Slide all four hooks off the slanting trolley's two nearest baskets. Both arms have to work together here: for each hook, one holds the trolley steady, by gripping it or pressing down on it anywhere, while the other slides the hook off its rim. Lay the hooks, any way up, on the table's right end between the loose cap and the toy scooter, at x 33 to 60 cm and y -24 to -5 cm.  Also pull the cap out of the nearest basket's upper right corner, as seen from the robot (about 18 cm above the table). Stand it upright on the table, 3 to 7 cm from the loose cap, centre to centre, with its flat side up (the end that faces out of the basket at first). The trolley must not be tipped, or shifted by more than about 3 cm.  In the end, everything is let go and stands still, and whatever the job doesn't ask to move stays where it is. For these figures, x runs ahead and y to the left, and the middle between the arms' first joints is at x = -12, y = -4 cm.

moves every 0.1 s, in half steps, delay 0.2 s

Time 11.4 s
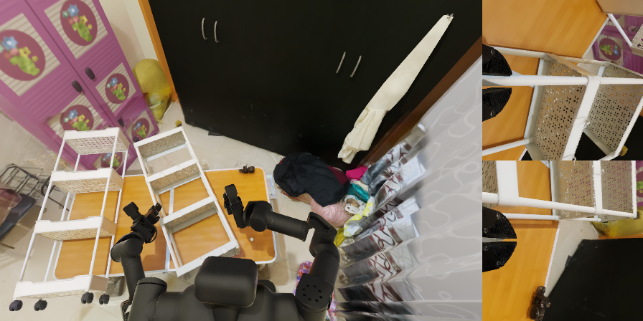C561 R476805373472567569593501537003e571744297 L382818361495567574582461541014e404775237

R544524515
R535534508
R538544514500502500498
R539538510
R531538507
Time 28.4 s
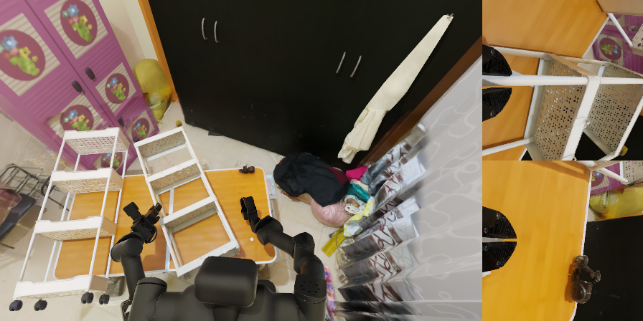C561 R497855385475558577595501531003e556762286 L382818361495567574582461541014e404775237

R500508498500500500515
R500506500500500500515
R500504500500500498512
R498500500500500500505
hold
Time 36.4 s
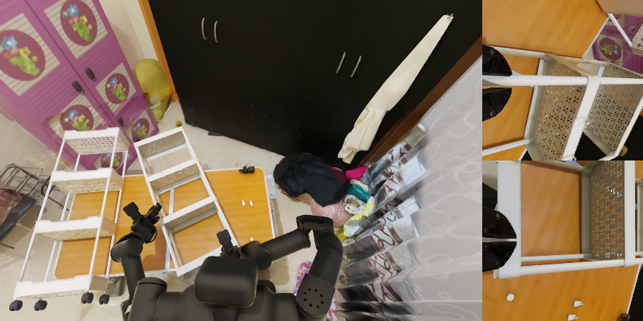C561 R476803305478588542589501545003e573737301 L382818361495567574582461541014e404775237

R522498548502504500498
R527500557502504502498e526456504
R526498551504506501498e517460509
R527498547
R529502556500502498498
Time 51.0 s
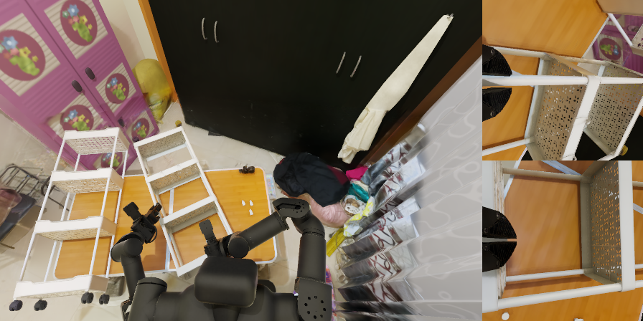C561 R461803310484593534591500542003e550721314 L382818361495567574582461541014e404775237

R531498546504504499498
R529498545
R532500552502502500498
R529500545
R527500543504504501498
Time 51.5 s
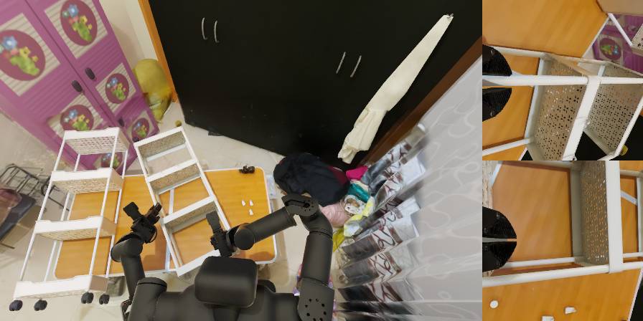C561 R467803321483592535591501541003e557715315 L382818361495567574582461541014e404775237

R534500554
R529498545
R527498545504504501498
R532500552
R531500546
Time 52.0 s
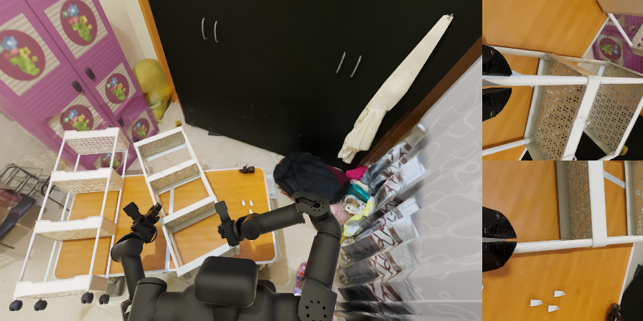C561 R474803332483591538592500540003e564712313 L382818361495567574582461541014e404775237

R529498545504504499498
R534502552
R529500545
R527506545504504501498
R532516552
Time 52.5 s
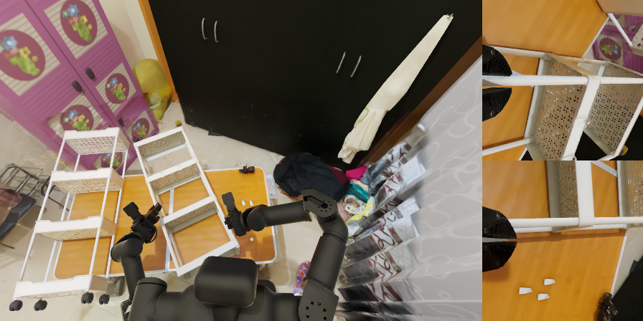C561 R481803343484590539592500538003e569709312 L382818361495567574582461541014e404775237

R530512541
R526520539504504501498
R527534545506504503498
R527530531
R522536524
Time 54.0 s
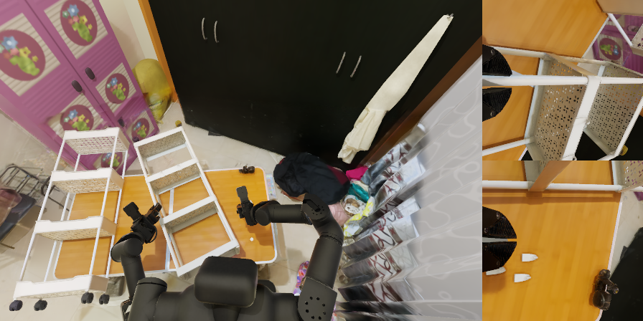C561 R494829365483587546594501533003e568721310 L382818361495567574582461541014e404775237

R513548508e491536490
R512550504500504500498
R504552515
R507546507
R508538503
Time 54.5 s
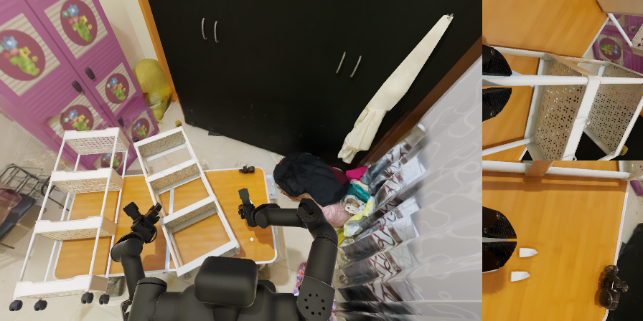C561 R496841368483585549595500531003e565729309 L382818361495567574582461541014e404775237

R503536505
R504536501
R504530499
R504522501
R502514500
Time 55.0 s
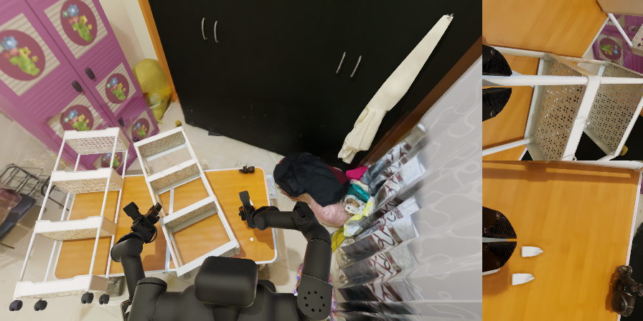C561 R496850369484586549595500531003e560735307 L382818361495567574582461541014e404775237

R500512500
R500512500
R502514500e500516490
R502512500e502518490
R502510500
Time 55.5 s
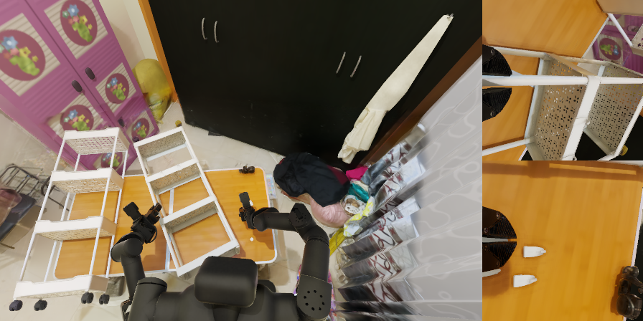C561 R496854369484586549595500531003e558737307 L382818361495567574582461541014e404775237

R502508500500502502515
R502506502500502500515
R500504502500500500512
R500500502500500500505
hold
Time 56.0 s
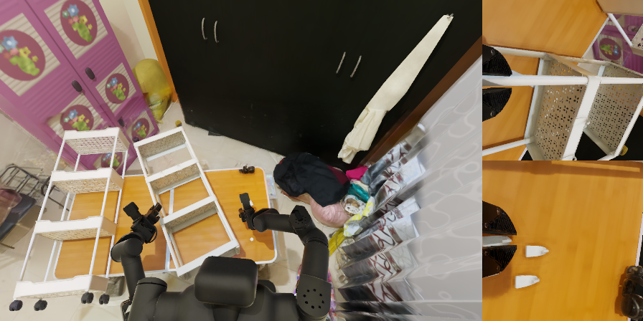C561 R497856369484586549595500531014e558740305 L382818361495567574582461541014e404775237

hold
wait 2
R507458481500500500505
R514418464500500500505
R510412449515498509506
R506426436528494513500
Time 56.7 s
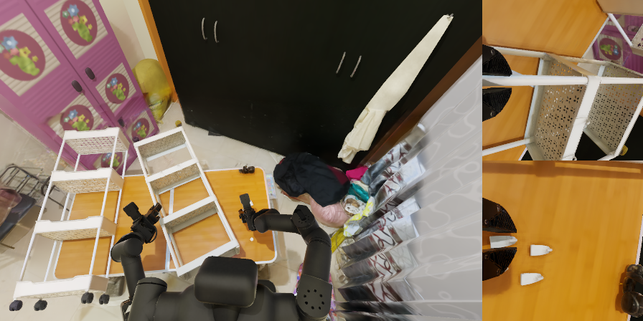C561 R498852366485586549595500530019e562738305 L382818361495567574582461541014e404775237

R513462411522494512500
R512476417520496511500
R510480425519496509500
R511484423517496509500
R512480427518498511500
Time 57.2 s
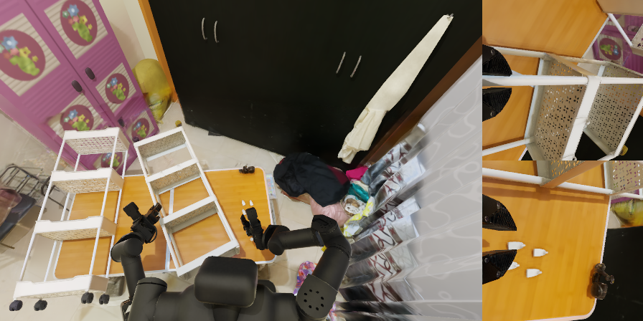C561 R501835352475570567594501534024e580736297 L382818361495567574582461541014e404775237

R514482427519498509500
R514484425519496509500
R512482427519496509500
R516484428517498507500
R514482429519498509506e516528452
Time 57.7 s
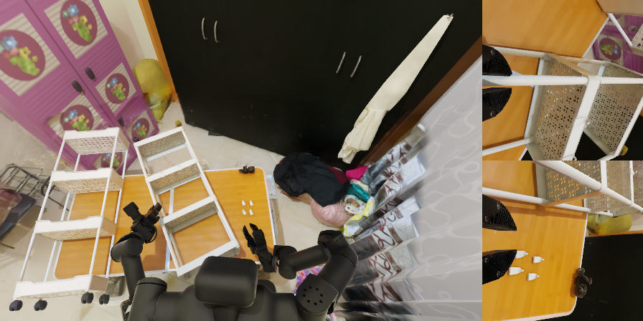C561 R503828335467552578593502538024e587741287 L382818361495567574582461541014e404775237

R516482430519498509506e514530450
R517484432519498507500
R509480435521496510500
R505480434523496510500
R503486444519498507500
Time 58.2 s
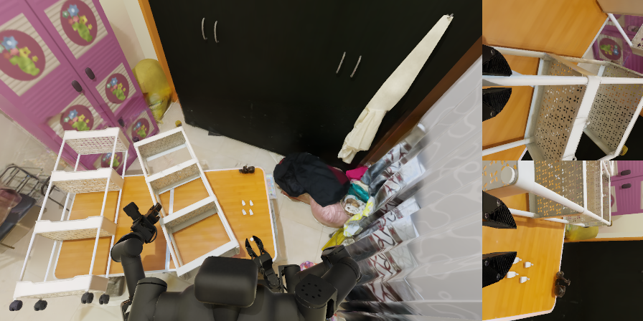C561 R505821317460532586591502541029e590748276 L382818361495567574582461541014e404775237

R483492457517498507500e490538452
R469490468519498509500e484540451
R470494473517500509500
R484498485508500503500
R483502495504498501500e496514473
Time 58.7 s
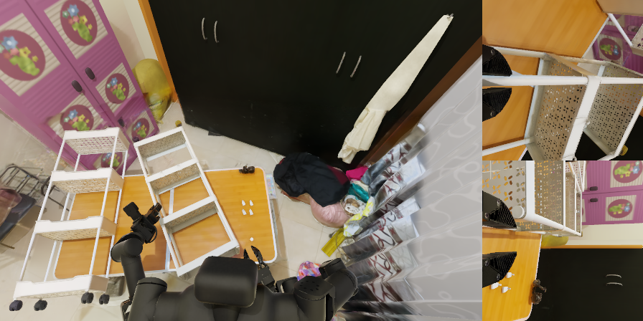C561 R502816306456512589590501544029e588757266 L382818361495567574582461541014e404775237

R478500498506498503500e493516468
R484502497506502503500
R482500497506500503500
R484498499
R488500500504500501500e496510475
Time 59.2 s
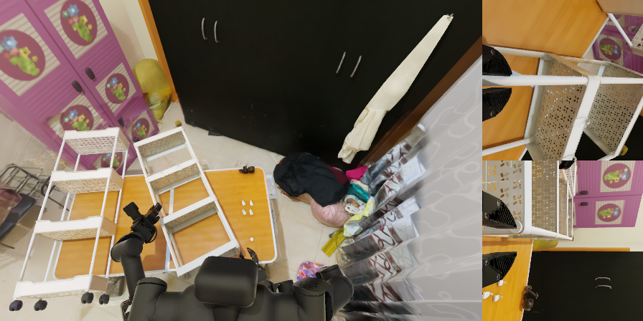C561 R497816304455506589589500545029e584761261 L382818361495567574582461541014e404775237

R488500498e497510469
R494502499502502500500
R492500501504500503500
R492500501
Re500504486
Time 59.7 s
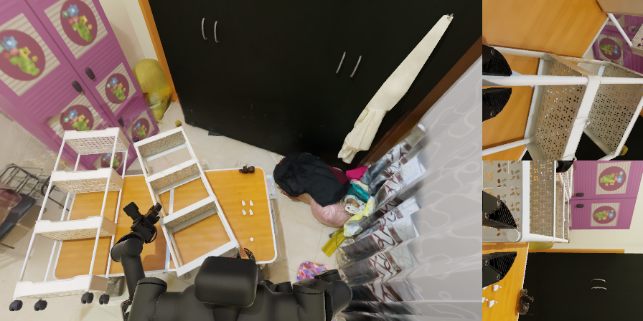C561 R493816304455503589589500545029e583764257 L382818361495567574582461541014e404775237

Re505500485
R504500499
hold
hold
hold
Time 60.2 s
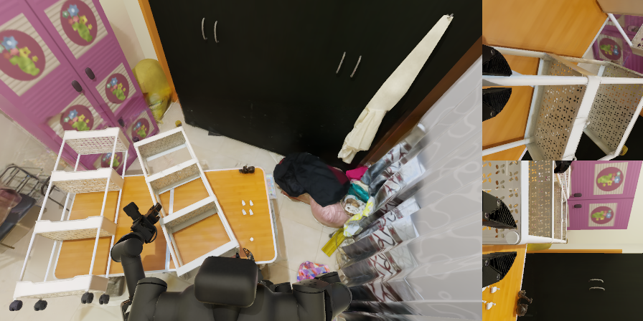C561 R493816304455502589589500545029e582765255 L382818361495567574582461541014e404775237

hold
R495500503
R491500507
R490500509
R492500509
R492500509e498504489
R494500511e500502488
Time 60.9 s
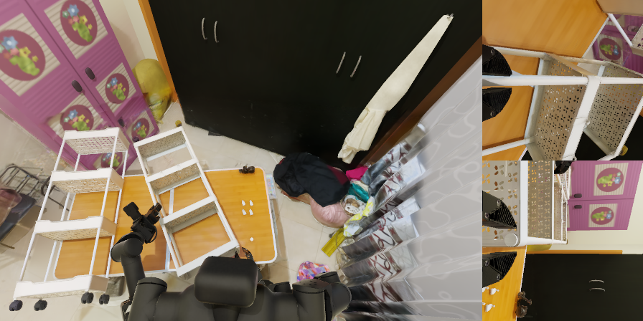C561 R491816304454502589589500546029e581765256 L382818361495567574582461541014e404775237

R498502510
R498502510
R496502510
R496500510500500500496
R496500510
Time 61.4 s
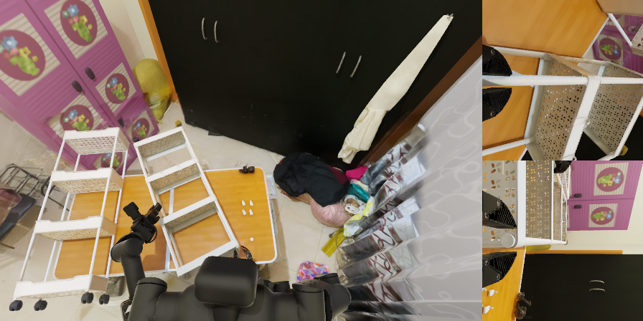C561 R490816306454502589589500546029e581765255 L382818361495567574582461541014e404775237

R496500510
R496500510
R496500510
R500500500
R500500500
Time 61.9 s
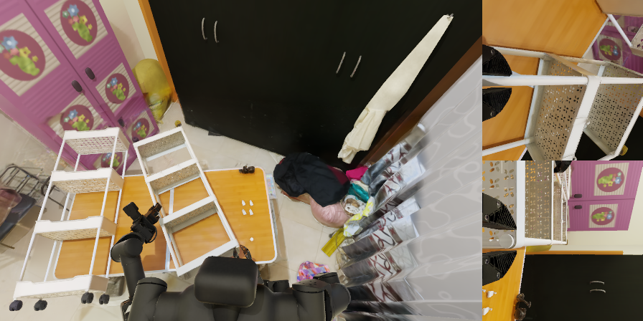C561 R489816308454502589589500546026e581765255 L382818361495567574582461542014e404775237

hold
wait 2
R499500504
R500500502500500500474
R500500502500500500474
R498500502500500500484
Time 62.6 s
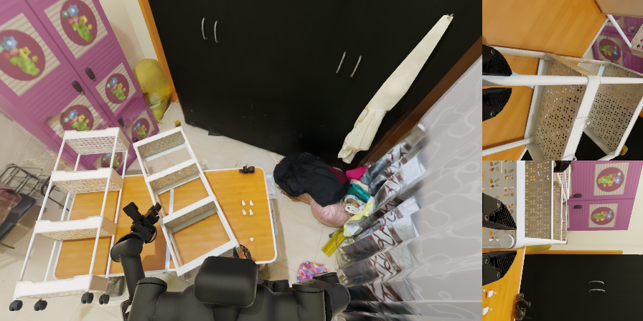C561 R489816308454502589589500546022e580765255 L381818361494567574582461542014e404775237

R498500502500500500484
R498500502500500500484
R501500494
R504500487
R506500487
R506500487
R506500489
R506500487
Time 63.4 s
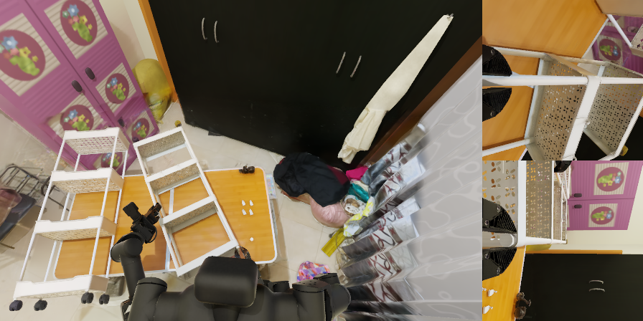C561 R490816306455502589589500545017e581765255 L382818361494567574582461542014e404775237

R506500487
R507500485
R504500490
R503500494
Re504498488
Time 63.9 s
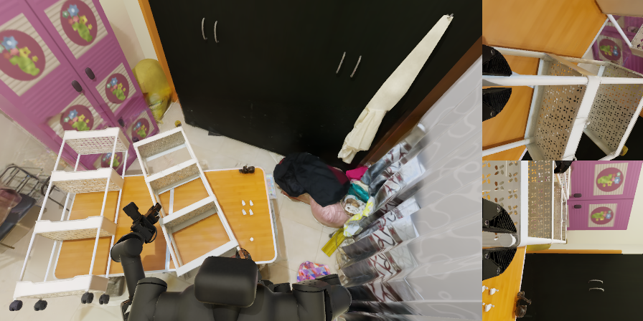C561 R491816304455502589589500545017e581765253 L382818361494567574582461542014e404775237

Re504500488
hold
hold
hold
hold
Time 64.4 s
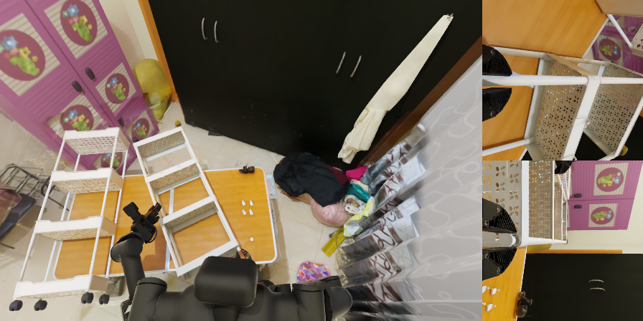C561 R491816303455502589589500545017e583765252 L382818361494567574582461542014e404775237

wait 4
R509510506488500496490
R520518511477502492490
R526518512473504491490
R522514512475504492490
R522514512475504492490
R524516512473504491490
R522516512475504492490
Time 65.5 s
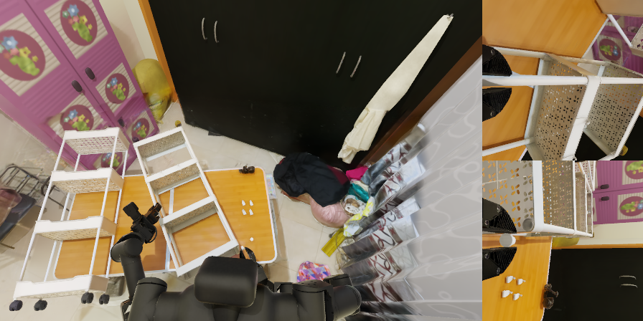C561 R497821306458524588591503542017e590759253 L382818361494567574582461542014e404775237

R522514514475504494490
R520516513475504494490
R520516513475504492490
R520518513475504492490
R519516517475504492490
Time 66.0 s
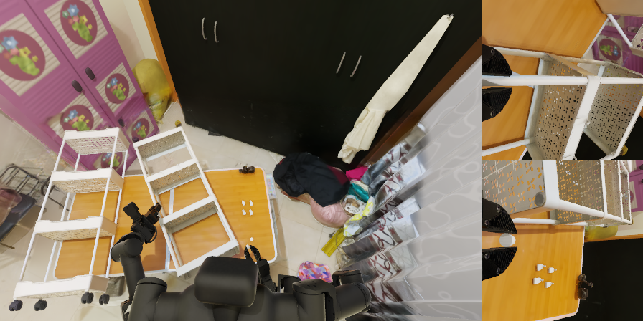C561 R503827309464548580593506537017e597751256 L382818361494567574582461542014e404775237

R517516517475504492490
R517514519477504492490
R517516517477504492490
R515516517475504492490
R513516518475504492490
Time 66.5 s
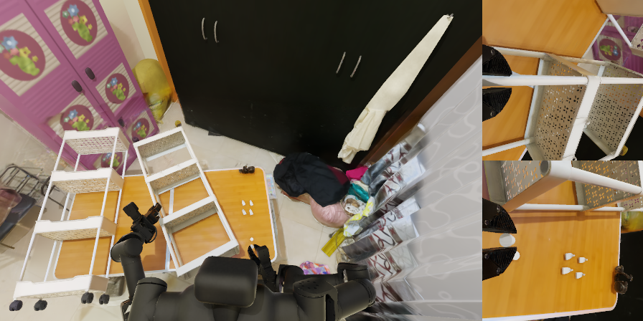C561 R509833311472570566594507532017e600746261 L382818361494567574582461542014e404775237

R513514520477502492490
R511516518477502492490
R511518518477504490490
R511518520477504490490
R509520520477504492490
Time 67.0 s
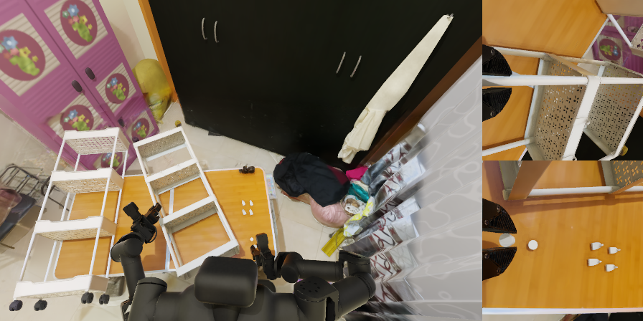C561 R513840313480586547596507527017e599743268 L382818361495567574582461541014e404775237

R513520520477504492490
R513522518475504490490
R511522520477504490490
R509522520477504490490
R512524516475506490490
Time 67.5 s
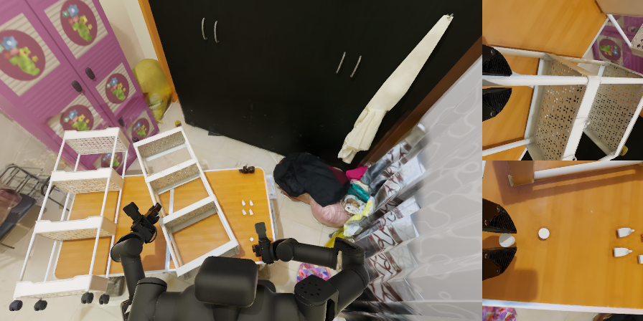C561 R516846314489596525597505522017e594743277 L382818361495567574582461542014e404775237

R509524518475506492490
R511526518475504490490
R511524518477504490490
R506514515487502494490
R505514509
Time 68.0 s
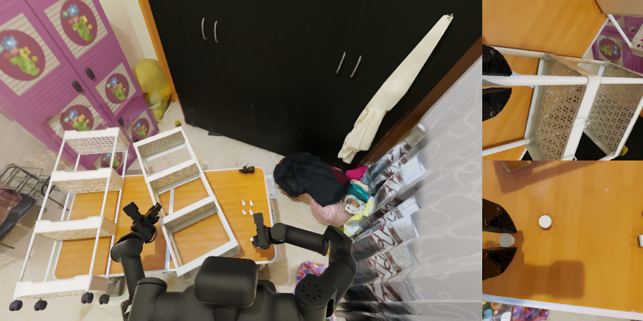C561 R518852316498600501599502517017e585745286 L382818361495567574582461541014e404775237

R502516500
R500516498
R500514498
R500514498
R501514496
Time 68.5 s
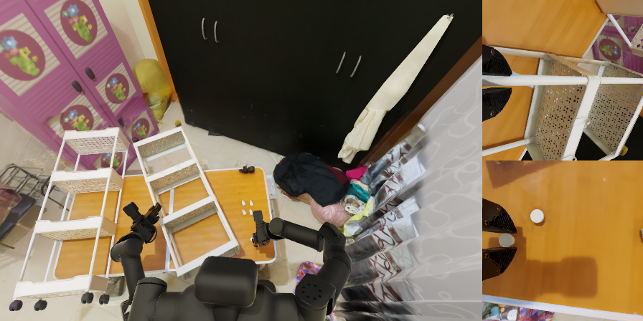C561 R519856318499600498599501516017e581746289 L382818361495567574582461541014e404775237

R499510496
R500508498
R500508500
R500506498
hold
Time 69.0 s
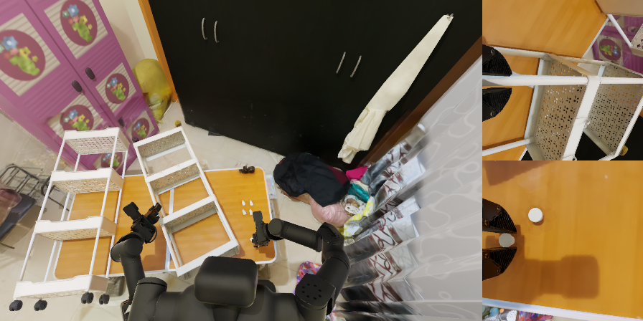C561 R519858318499600498599501516017e580746289 L382818361495567574582461541014e404775237

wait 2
R500500498500500500515 L500500500500500500522
R500500500500500500515 L500500500500500500522
R500500500500500500513 L498502500500498502519
R500500500500500500505 L494502499500498502507
L496502497
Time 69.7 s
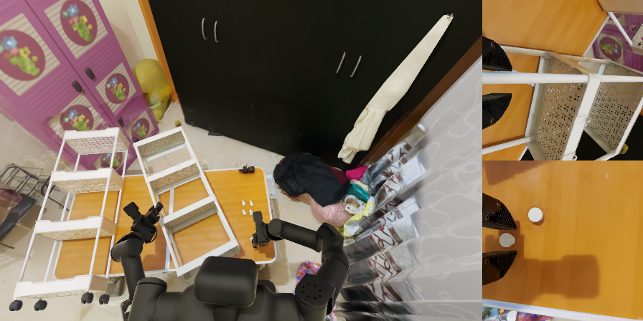C561 R519859318500600498599501516028e580747289 L382818361495567574582460541030e404775237

L496500497
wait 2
R500486500 L497490491500500500510
R500470500 L499478482498500500510
R500442502 L502458466500500500507
R499420504 L503442456e488490460
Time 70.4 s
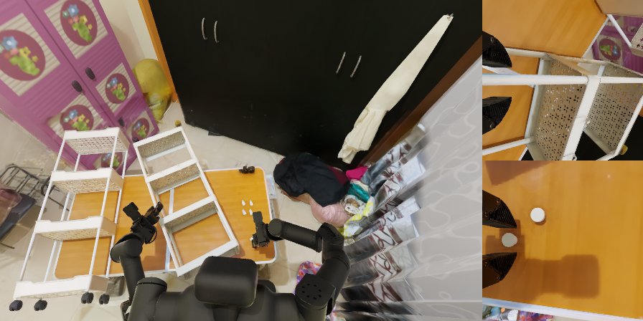C561 R519857317500600497599500517031e581746289 L382817360495567574582461542039e404774236

R497412508 L500436449e483488455
R497412508 L499436447
R497446506 L499460467
R497482506 L498488489
hold
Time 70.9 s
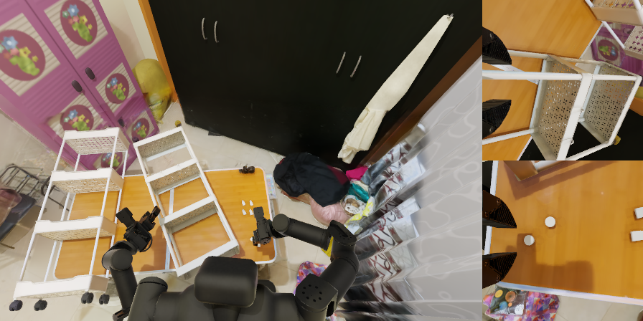C561 R519839317500600497599501516031e587740289 L383803349495567574582461541044e403773229

hold
hold
hold
hold
hold
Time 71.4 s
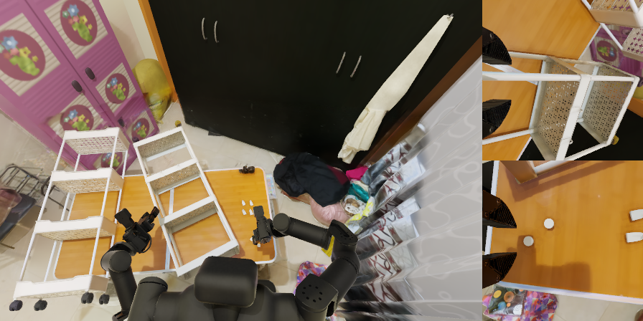C561 R519838318500600498599501516031e588739289 L383802348494567574582461542044e403773228

hold
hold
hold
hold
hold
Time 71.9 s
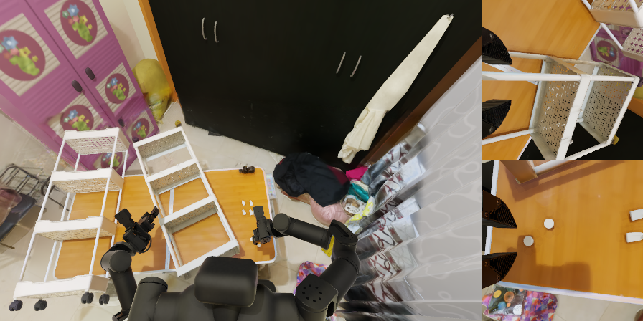C561 R519838318500600498599501516031e588739289 L383802348494567574582461542044e403773228

hold
hold
hold
hold
hold
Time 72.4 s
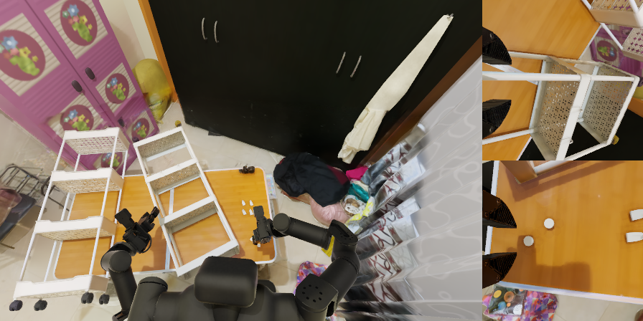C561 R519838318500600498599501516031e588739289 L383802348494567574582461542044e403773228

done
